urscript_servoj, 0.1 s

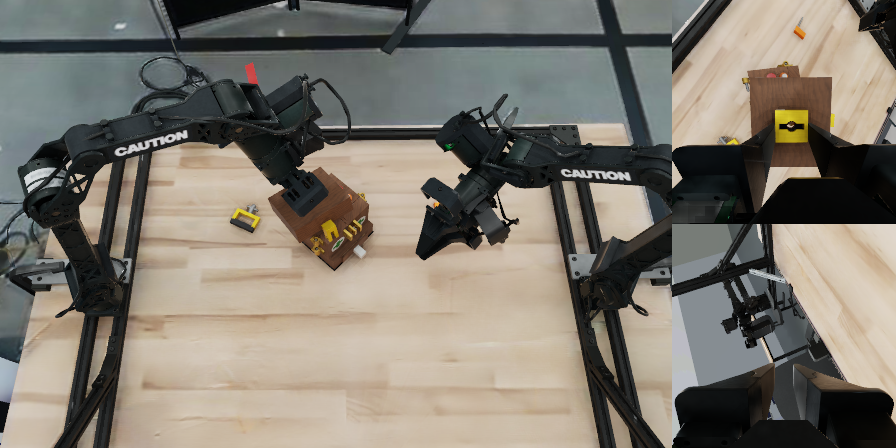R joints -33 86 49 -19 -69 -127, 23 -115 197, -69 66 -29, 0 -41 -91, 14. L joints 26 101 91 -61 14 -12, 132 83 192, -9 -38 -92, -79 -53 30, 36. Camera -309 19 1022, 42 1 -91, -1 -100 -1
servoj([-0.5691, 1.5017, 0.8500, -0.3344, -1.2113, -2.2179]) # right
rq_move(209) # right
servoj([0.4612, 1.7598, 1.5826, -1.0683, 0.2505, -0.2150]) # left
rq_move(140) # left

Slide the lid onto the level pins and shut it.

servoj([0.4620, 1.7471, 1.5406, -1.0214, 0.2425, -0.2953]) # left
rq_move(255) # left
